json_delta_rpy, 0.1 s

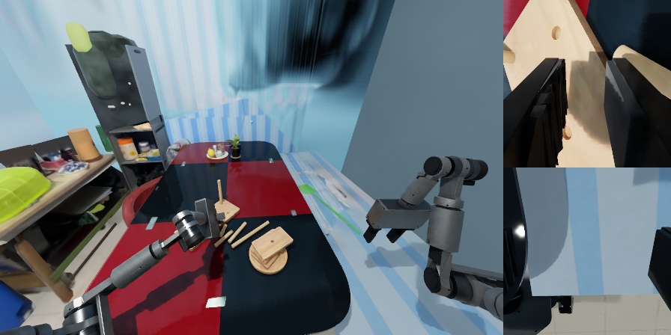R 460 -440 160, 9 2 -100, 1 -100 -2, 72. L 619 142 70, 66 -18 -73, -75 -27 -61, 20. Base. Camera 79 -1 652, 87 0 -50, 0 -100 1

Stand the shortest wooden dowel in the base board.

{"left": {"position": {"x": -8.6, "y": -1.4, "z": -1.4}, "rotation": {"roll": -6.6, "pitch": 2.7, "yaw": 8.0}}}
